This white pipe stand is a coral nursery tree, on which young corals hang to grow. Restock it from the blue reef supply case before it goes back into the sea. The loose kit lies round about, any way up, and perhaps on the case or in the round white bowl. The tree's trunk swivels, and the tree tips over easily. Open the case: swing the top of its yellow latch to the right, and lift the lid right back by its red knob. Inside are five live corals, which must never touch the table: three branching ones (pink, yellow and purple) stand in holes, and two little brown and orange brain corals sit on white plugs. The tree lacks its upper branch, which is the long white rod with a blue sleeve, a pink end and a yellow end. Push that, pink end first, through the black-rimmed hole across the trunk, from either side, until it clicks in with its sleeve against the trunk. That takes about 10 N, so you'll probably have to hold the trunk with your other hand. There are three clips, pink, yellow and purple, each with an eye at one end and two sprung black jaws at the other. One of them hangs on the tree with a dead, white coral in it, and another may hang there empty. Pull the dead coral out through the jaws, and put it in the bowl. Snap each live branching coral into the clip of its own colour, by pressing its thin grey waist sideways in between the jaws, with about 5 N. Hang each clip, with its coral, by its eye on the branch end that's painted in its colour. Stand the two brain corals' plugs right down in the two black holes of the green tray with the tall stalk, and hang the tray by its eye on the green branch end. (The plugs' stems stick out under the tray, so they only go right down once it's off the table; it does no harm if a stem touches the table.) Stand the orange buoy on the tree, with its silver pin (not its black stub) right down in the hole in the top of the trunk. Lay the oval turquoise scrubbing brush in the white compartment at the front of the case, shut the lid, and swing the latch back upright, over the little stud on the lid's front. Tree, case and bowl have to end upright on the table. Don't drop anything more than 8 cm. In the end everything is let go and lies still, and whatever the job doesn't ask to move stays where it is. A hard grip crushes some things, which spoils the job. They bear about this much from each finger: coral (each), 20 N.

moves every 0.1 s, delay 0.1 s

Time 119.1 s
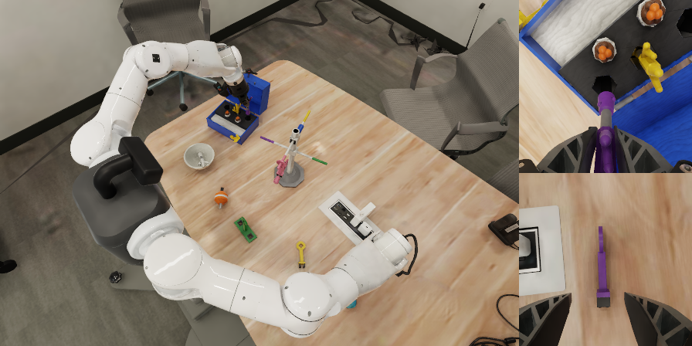C560 R604772320528594519555501416042e523682272 L488755483524597508472499596013e419655433

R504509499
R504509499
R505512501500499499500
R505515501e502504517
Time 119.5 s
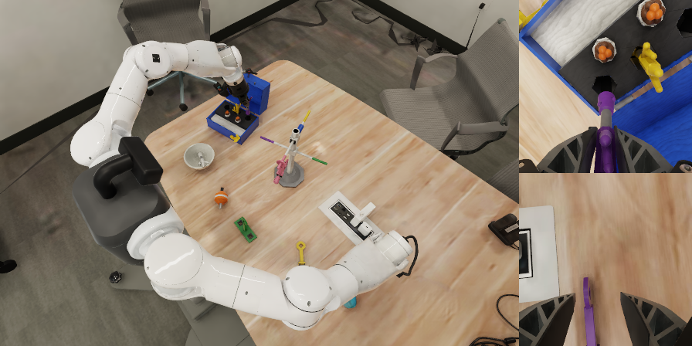C560 R606776321528594520556501417038e524684277 L488755483524597508472499596013e419655433

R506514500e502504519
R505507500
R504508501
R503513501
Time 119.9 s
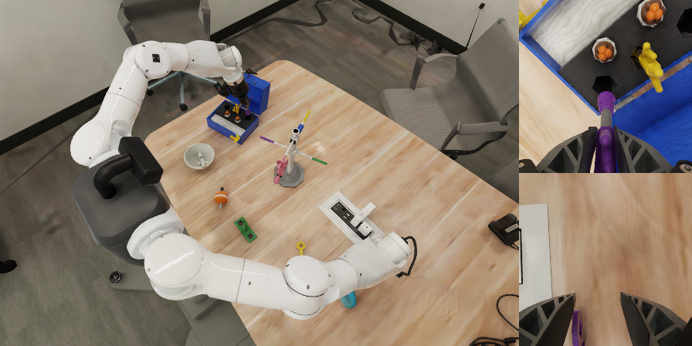C560 R608780321528594520556501417038e524687282 L488755483524597508472499596013e419655433

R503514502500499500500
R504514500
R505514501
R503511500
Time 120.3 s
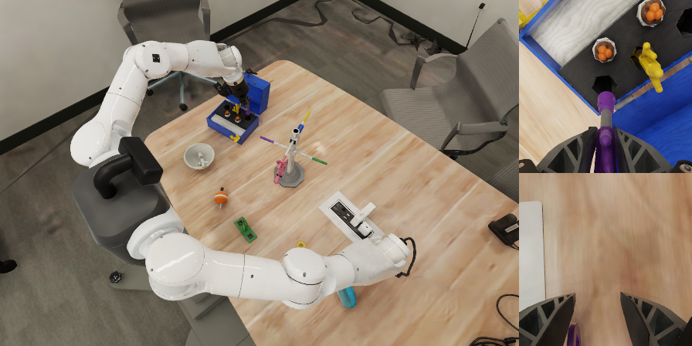C560 R609785323528594520557501418038e524691288 L488755483524597508472499596013e419655433

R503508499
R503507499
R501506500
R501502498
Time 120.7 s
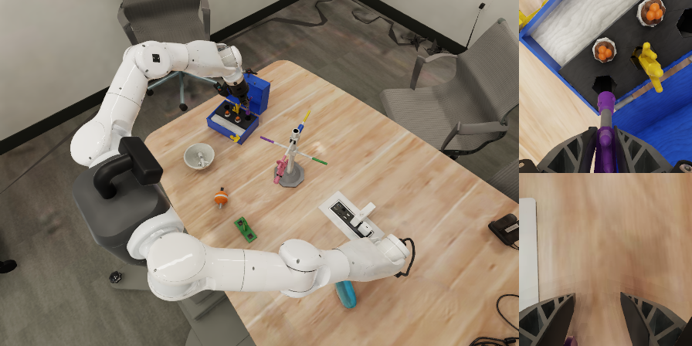C560 R610788323528594520557501418038e523696294 L488755483524597508472499596013e419655433

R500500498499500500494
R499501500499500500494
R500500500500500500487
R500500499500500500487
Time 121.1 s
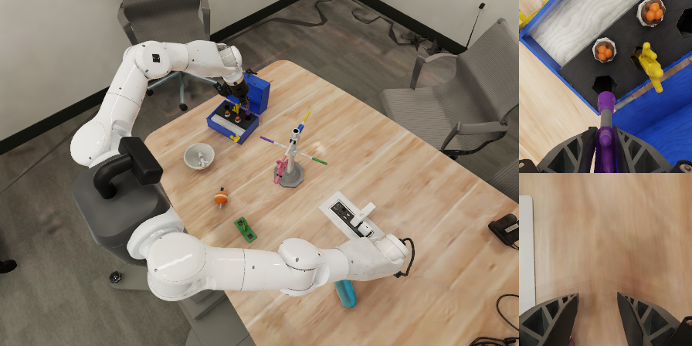C560 R610788323528594520557500418031e522696295 L488755483524597508472499596013e419655433

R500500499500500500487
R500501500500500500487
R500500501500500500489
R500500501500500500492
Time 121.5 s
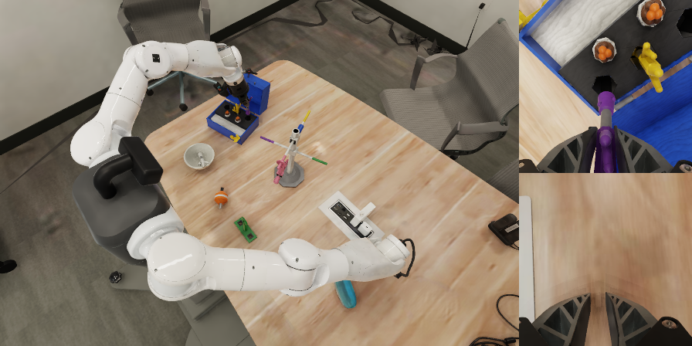C560 R610788322528594520556500417011e522696295 L488755483524597508472499596013e419655433

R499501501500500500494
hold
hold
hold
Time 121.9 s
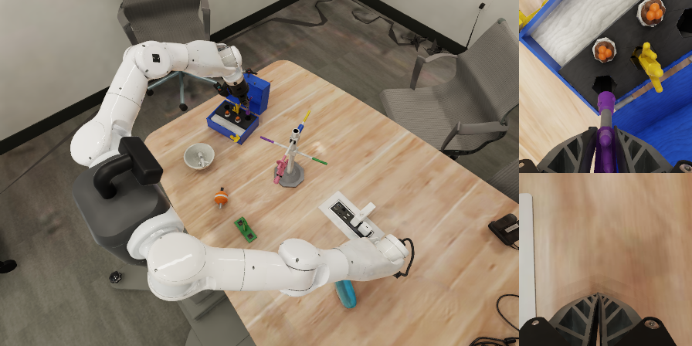C560 R610789323528594519557500418000e523696294 L488755483524597508472499596013e419655433

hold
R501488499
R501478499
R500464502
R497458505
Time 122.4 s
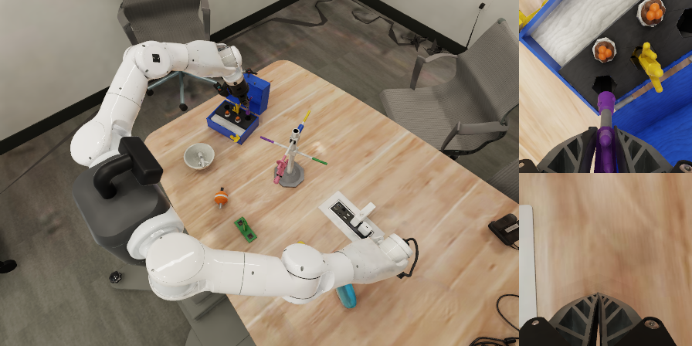C560 R610782321528594519556500417000e524690289 L488755483524597508472499596013e419655433

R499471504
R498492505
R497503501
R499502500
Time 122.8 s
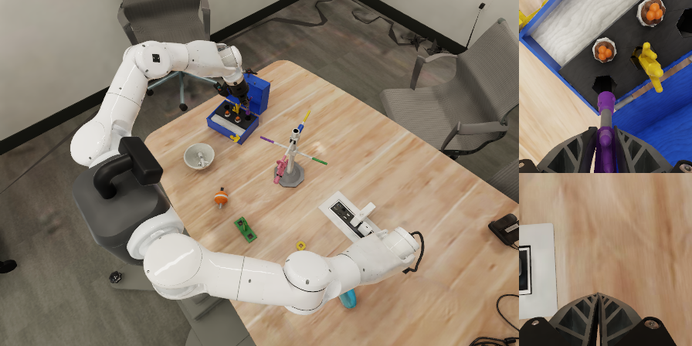C560 R610773323528594520556500417000e525683283 L488755483524597508472499596013e419655433

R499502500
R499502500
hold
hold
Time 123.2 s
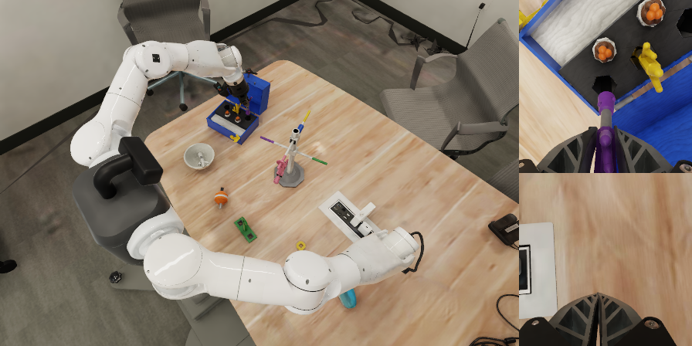C560 R610773323528594520556501417000e525684283 L488755483524597508472499596013e419655433

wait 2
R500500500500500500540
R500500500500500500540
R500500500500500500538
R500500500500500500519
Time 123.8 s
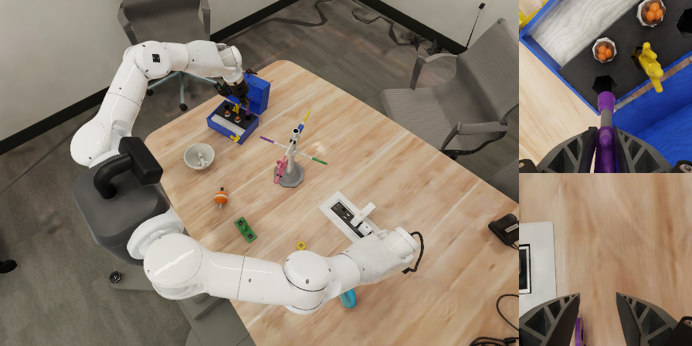C560 R610773323528594520556500417037e525684283 L488755483524597508472499596013e419655433

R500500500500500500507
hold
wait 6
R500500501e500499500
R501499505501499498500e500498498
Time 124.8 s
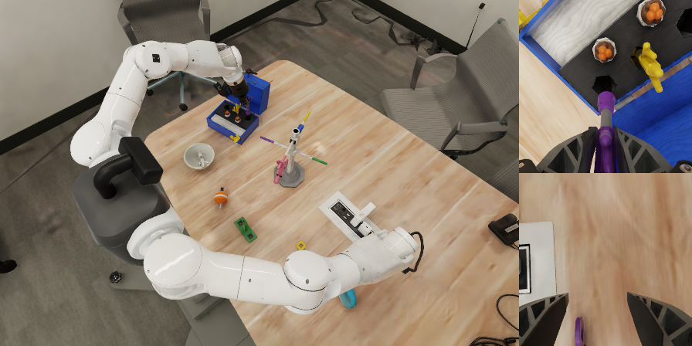C560 R610773323528594520556500417049e525684283 L488755483524597508472499596013e419655433

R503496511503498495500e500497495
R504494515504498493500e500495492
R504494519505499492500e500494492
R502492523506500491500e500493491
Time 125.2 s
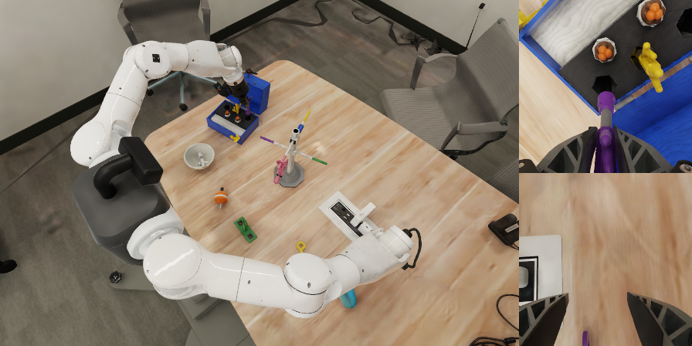C560 R612772327535591524558499418049e525682281 L488755483524597508472499596013e419655433

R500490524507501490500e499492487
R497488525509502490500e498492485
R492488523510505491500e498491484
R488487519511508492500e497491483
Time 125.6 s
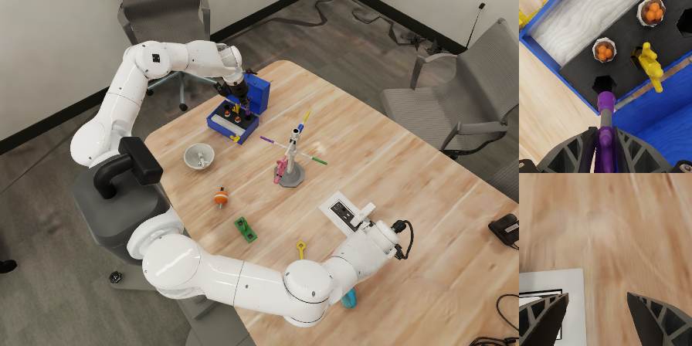C560 R612768337549581532555499416049e524679276 L488755483524597508472499596013e419655433

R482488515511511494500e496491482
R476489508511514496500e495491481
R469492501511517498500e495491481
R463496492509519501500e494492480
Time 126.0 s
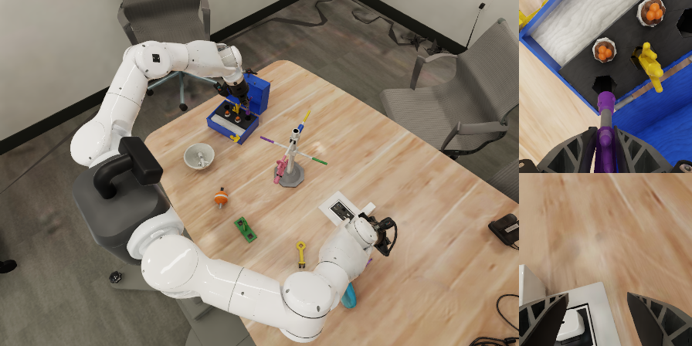C560 R606763341563570533538509408049e523676269 L488755483524597508472499596013e419655433

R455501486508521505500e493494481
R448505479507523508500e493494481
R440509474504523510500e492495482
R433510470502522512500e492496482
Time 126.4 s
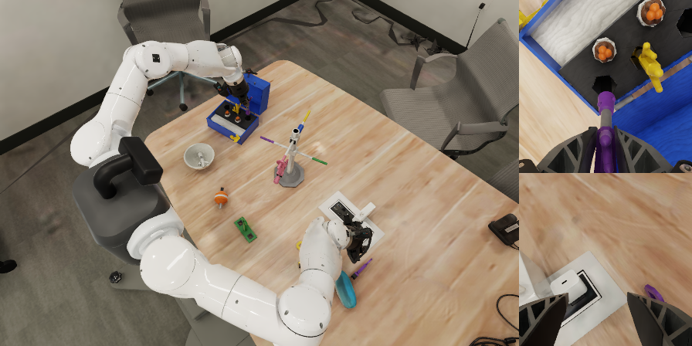C560 R587763334567572518505520402049e520673261 L488755483524597508472499596013e419655433

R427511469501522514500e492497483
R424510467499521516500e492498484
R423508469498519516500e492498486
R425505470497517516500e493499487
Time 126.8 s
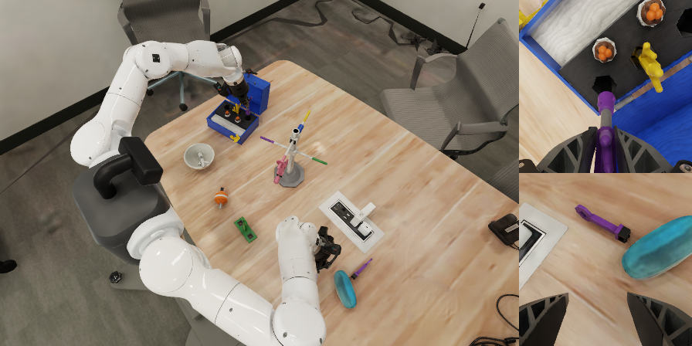C560 R558768320554584498469518407049e516672255 L488755483524597508472499596013e419655433

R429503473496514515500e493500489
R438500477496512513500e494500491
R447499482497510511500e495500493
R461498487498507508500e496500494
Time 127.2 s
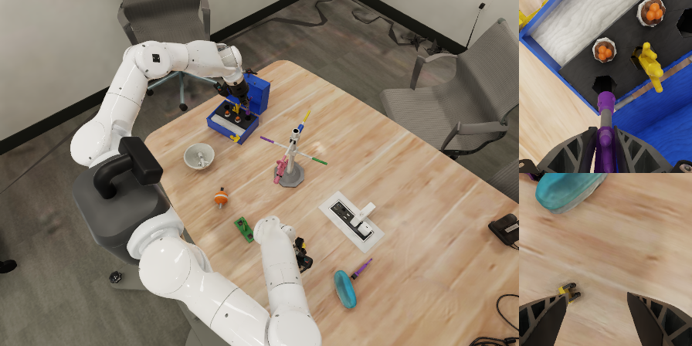C560 R530769310534593485448505414049e514672251 L488755483524597508472499596013e419655433

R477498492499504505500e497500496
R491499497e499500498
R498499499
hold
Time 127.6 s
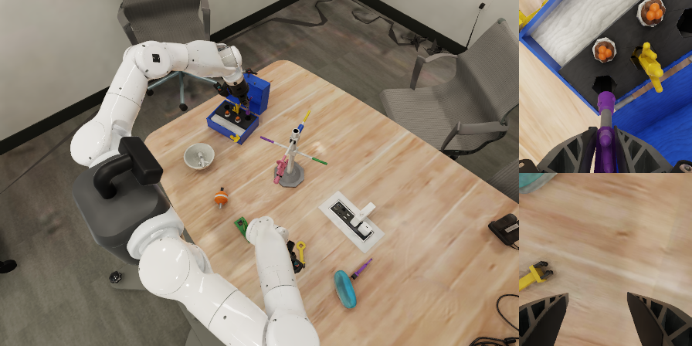C560 R522769308528594482444500417049e513672249 L488755483524597508472499596013e419655433

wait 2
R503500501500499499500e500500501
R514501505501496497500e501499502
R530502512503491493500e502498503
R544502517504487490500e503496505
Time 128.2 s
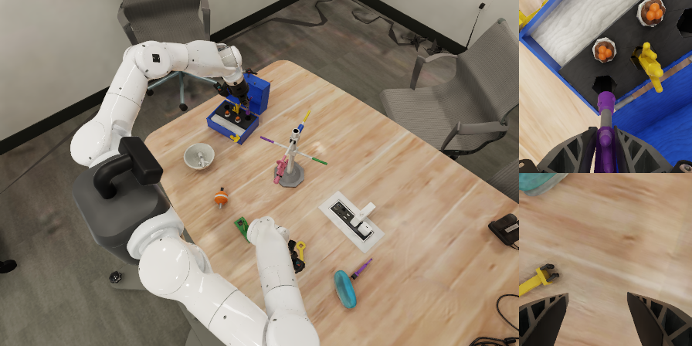C560 R526769309531594485448503415049e513671250 L488755483524597508472499596013e419655433

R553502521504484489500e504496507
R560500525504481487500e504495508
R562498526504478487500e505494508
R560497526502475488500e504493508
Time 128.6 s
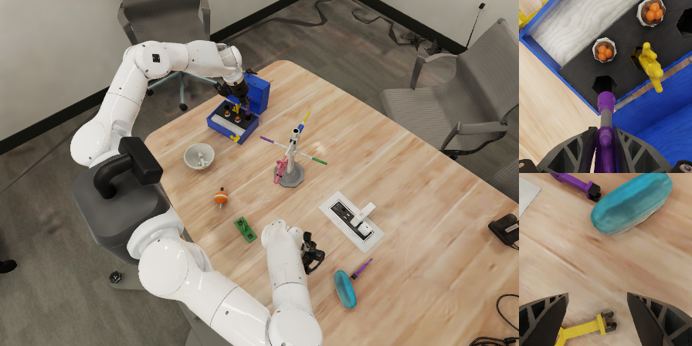C560 R548769319548588502474516405049e515670252 L488755483524597508472499596013e419655433

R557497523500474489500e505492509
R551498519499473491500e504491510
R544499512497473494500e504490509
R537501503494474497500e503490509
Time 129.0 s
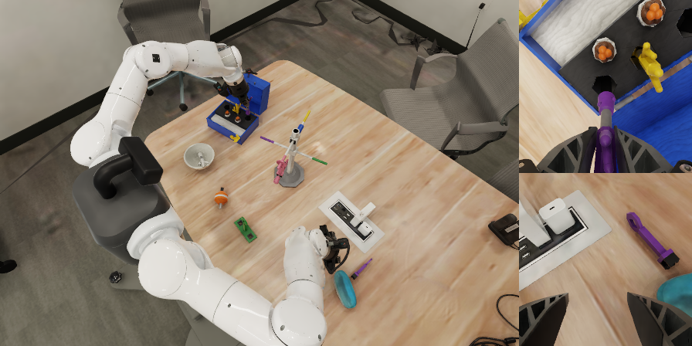C560 R569769329554581524517517403049e516666255 L488755483524597508472499596013e419655433

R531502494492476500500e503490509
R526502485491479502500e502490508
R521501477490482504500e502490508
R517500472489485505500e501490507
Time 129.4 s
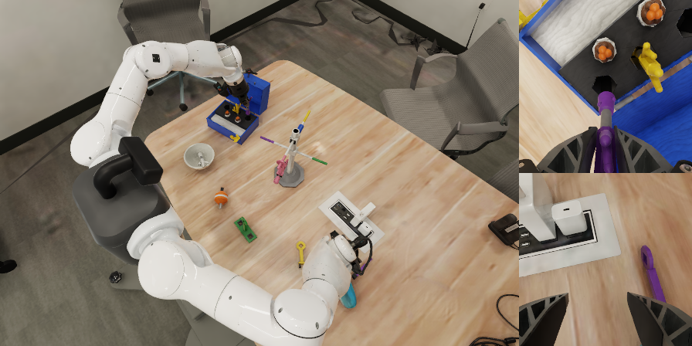C560 R579770326542585532549508413049e517663259 L488755483524597508472499596013e419655433

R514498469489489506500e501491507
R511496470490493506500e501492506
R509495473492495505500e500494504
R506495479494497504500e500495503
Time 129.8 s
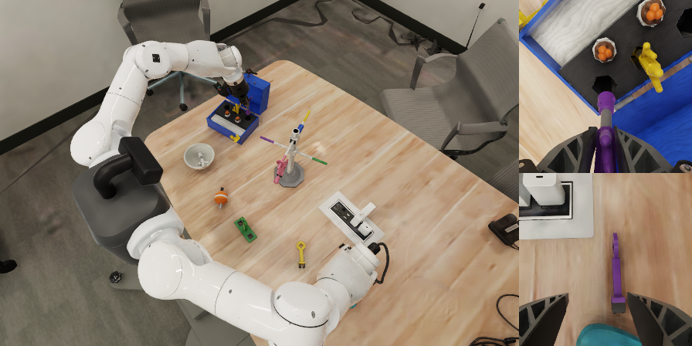C560 R583769313528593524563501422049e518659261 L488755483524597508472499596013e419655433

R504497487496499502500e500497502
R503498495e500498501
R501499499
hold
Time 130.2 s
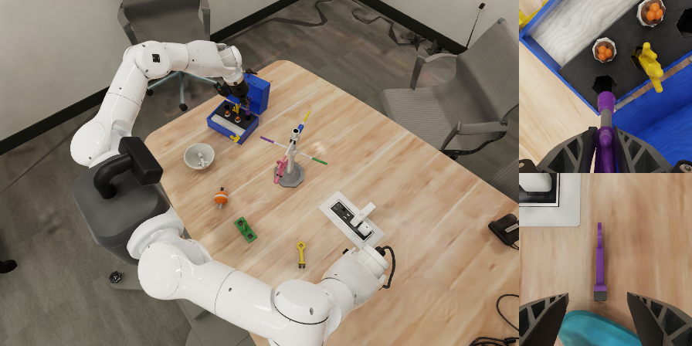C560 R584769310526594521563500422049e518658262 L488755483524597508472499596013e419655433

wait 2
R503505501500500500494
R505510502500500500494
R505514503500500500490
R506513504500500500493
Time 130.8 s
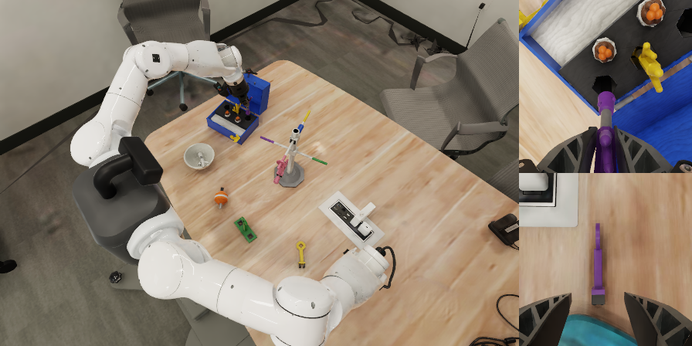C560 R585771310526594521563500423043e519659264 L488755483524597508472499596013e419655433

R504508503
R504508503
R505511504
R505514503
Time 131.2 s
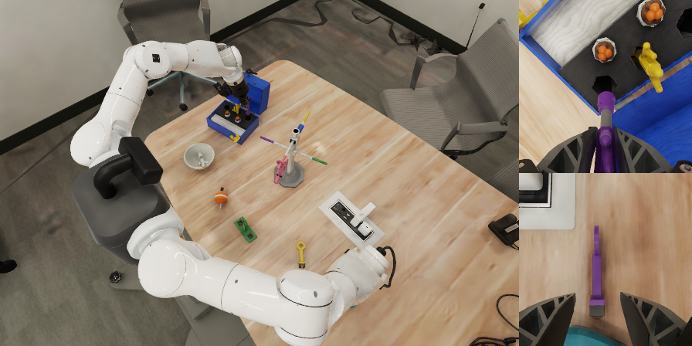C560 R587775311526594521563500423038e521662268 L488755483524597508472499596013e419655433

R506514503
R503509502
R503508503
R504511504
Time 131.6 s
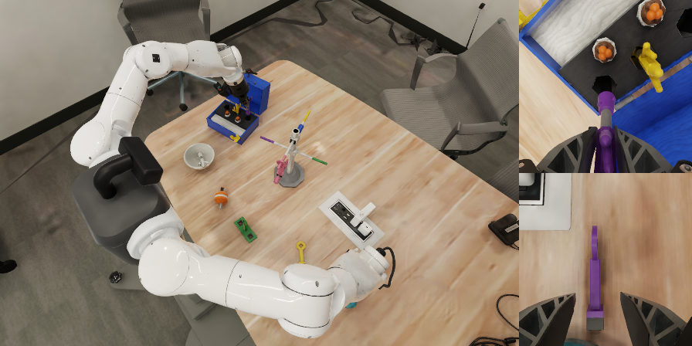C560 R589780312526594521563500422038e523665273 L488755483524597508472499596013e419655433

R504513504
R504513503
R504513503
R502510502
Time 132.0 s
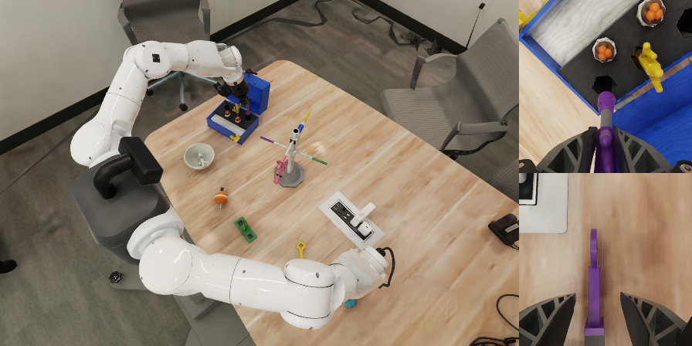C560 R590785314526594521563500423038e524669276 L488755483524597508472499596013e419655433

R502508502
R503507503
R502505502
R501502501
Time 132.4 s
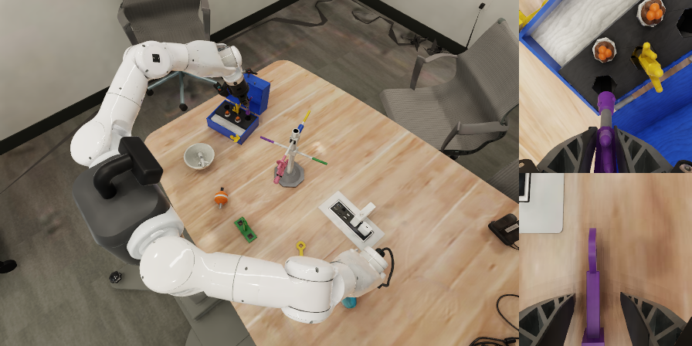C560 R591788314525594521563500423038e525671278 L488755483524597508472499596013e419655433

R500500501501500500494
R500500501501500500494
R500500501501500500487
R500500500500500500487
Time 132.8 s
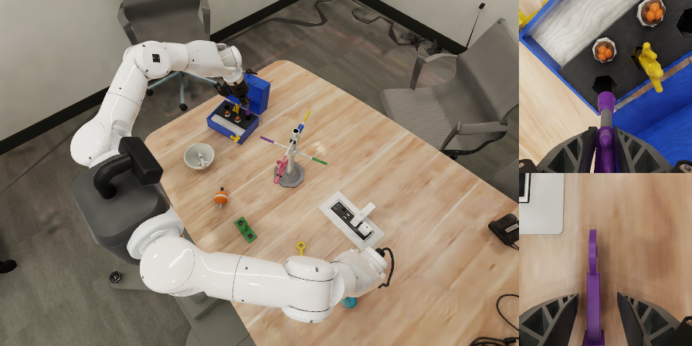C560 R591788314526594521563500423031e525672278 L488755483524597508472499596013e419655433

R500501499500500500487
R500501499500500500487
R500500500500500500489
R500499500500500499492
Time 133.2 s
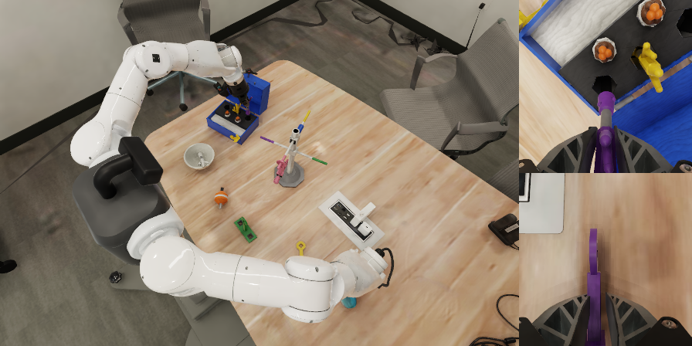C560 R591788314525594521563500423011e525672278 L488755483524597508472499596013e419655433

R500500500500500500494
R500500500500500500495
R500500500500500500495
R499489501500500500504
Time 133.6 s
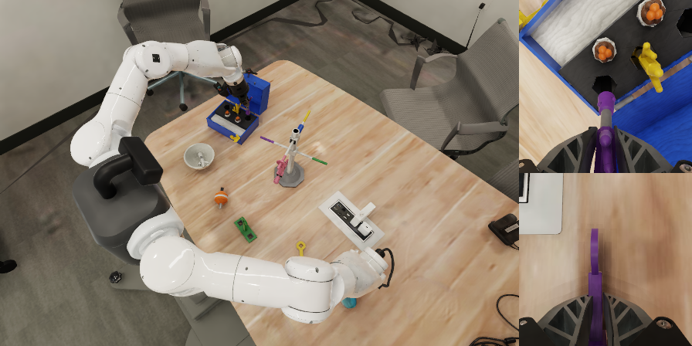C560 R592788314526594521563500422009e524670277 L488755483524597508472499596013e419655433

R499479501
R502464500
R500457499
R501471501
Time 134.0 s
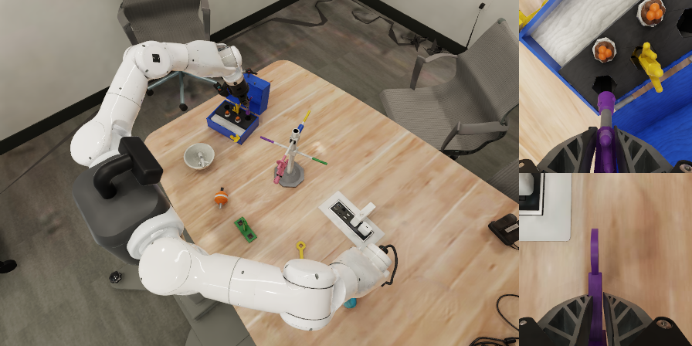C560 R592775314526594521563500422009e523665274 L488755483524597508472499596013e419655433

R500492501
R498502498
R499501498
R499501498
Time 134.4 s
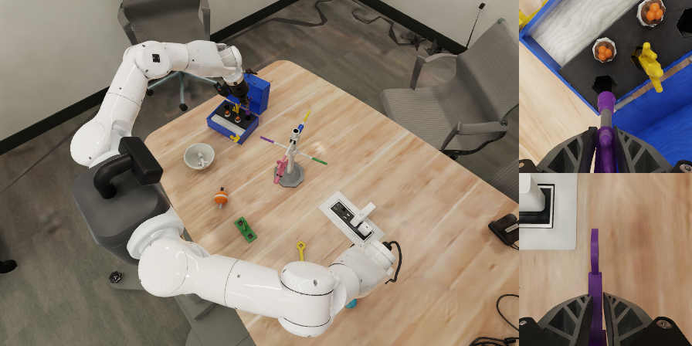C560 R592773315526594522563500423009e522662272 L488755483524597508472499596013e419655433

R499501498
hold
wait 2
R491490511507500496500
R482479522514499493500
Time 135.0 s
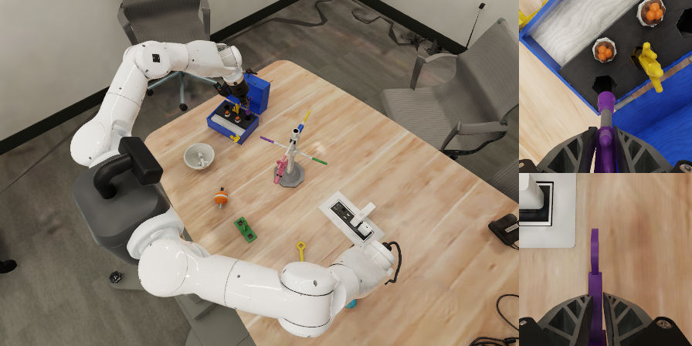C560 R591773315527593523563501422009e521662270 L488755483524597508472499596013e419655433

R473476528518498493500
R472477528518499493500
R482487516510499497500
R493495507503499499500
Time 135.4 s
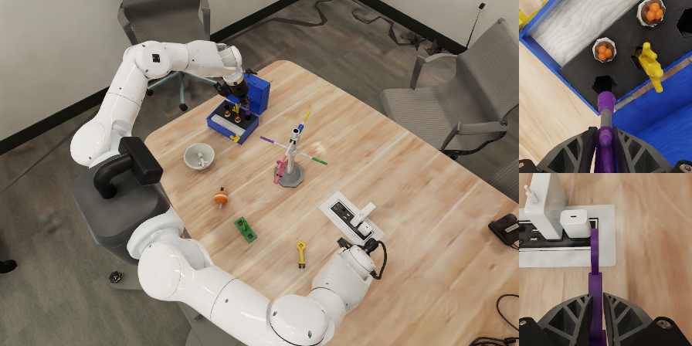C560 R582764324536583542564511424009e515661255 L488755483524597508472499596013e419655433

R501498502
hold
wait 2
R501500498501500500500e499501497
R501501493504500498500e495506489
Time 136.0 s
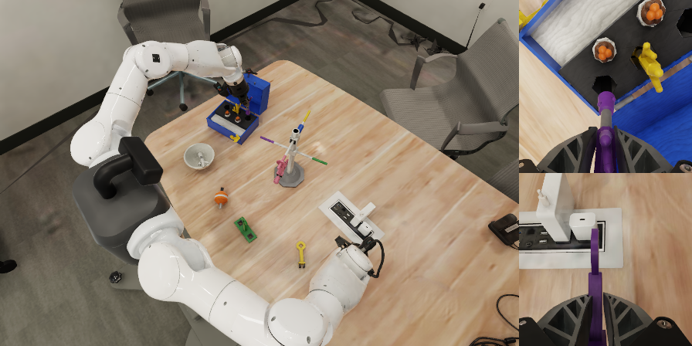C560 R581764325536582544565511425010e513662252 L488755483524597508472499596013e419655433

R500503486508501495500e489512478
R494507484511501494500e483519470
R485508488515499493500e477526466
R475508496519497492500e472533465
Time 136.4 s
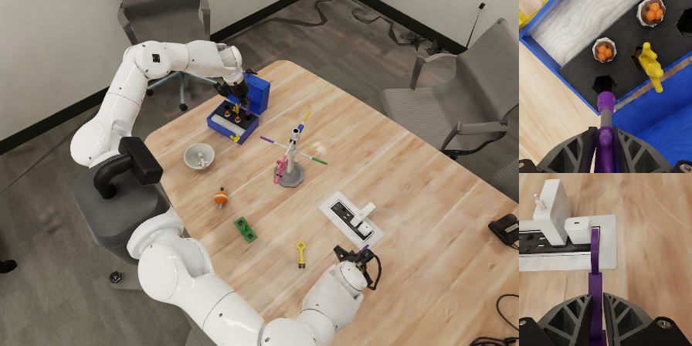C560 R581765320543572554566515426009e509668245 L488755483524597508472499596013e419655433

R464506507521496491500e468540467
R453500521524494491500e464546472
R444494532526493491500e461551477
R437482549530491490500e462556487
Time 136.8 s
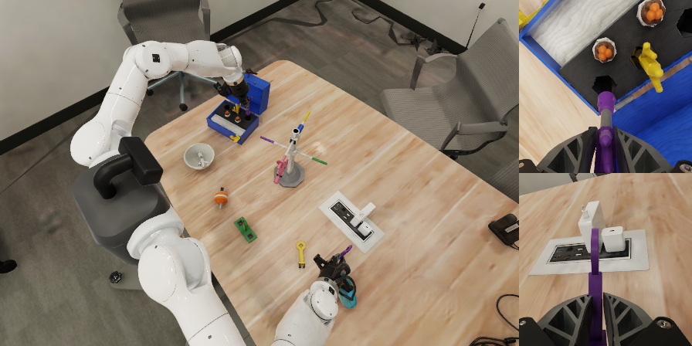C560 R566766324548545575574526438009e496683233 L488755483524597508472499596013e419655433

R435473552529491491500e466551495
R442466546527492491500e471544501
R449465540524493492500e476537505
R462469530518495493500e483527506
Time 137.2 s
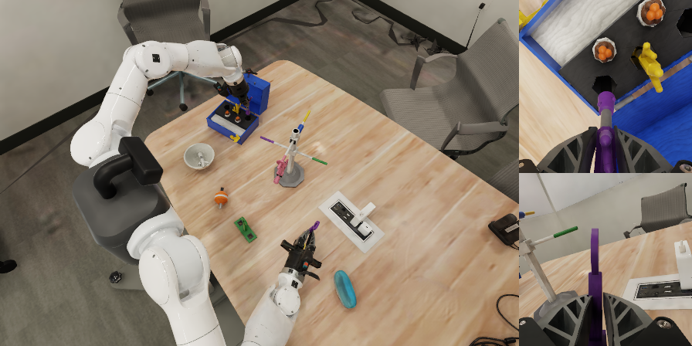C560 R541755344541505591585535460009e482703231 L488755483524597508472499596013e419655433

R476480518511497496500e490516504
R491491507504499499500e496506502
R498497502
hold
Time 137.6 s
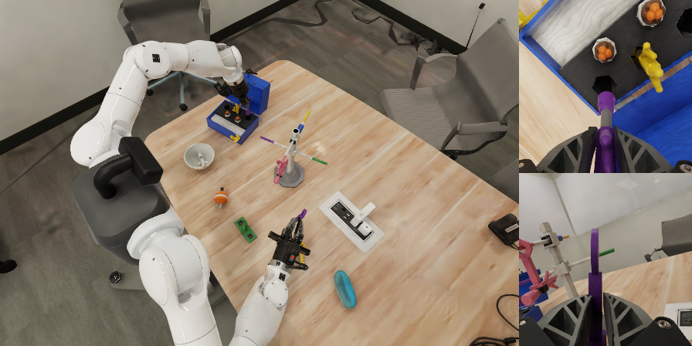C560 R533748350538491592588535468009e478710232 L488755483524597508472499596013e419655433

hold
hold
L501500484496495499500
L503499469493490498500
L504498467492490498500
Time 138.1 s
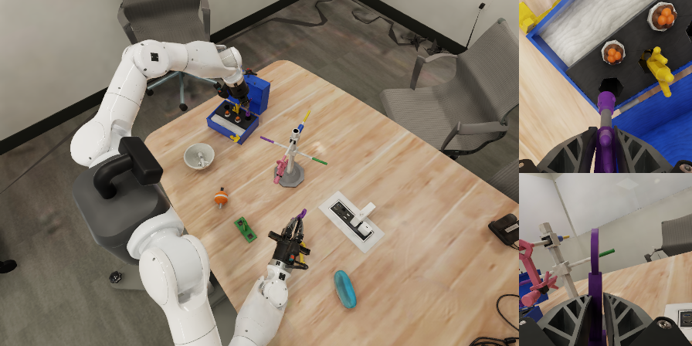C560 R533748350538491592588535468010e478709232 L489756479524597507467502594013e418654433

L504499467491490498500
L504500466491489498500
L504500470492491499500e499490497
L504499470492491499500e500490496
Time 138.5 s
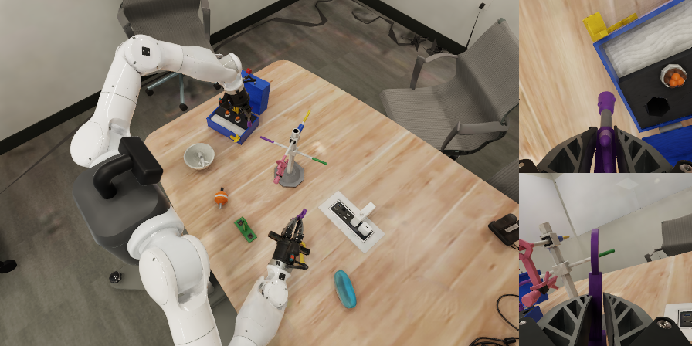C560 R533748350538491592588535468010e478709232 L490755466526596498453515587013e415651433

L503501468491488499500
L502502472492491499500
L502501473493491499500
L505500468491488498500
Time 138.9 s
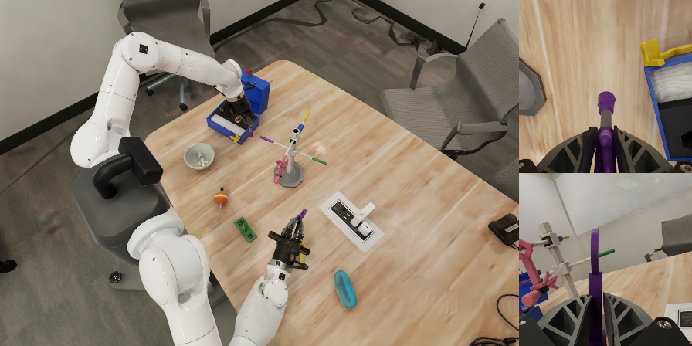C560 R533748350538491592588535468010e478709232 L491756454529595491441525577013e414648432

L503501473492491498500
L502502473492491498500
L504501468491487498500
L502501474493491499500
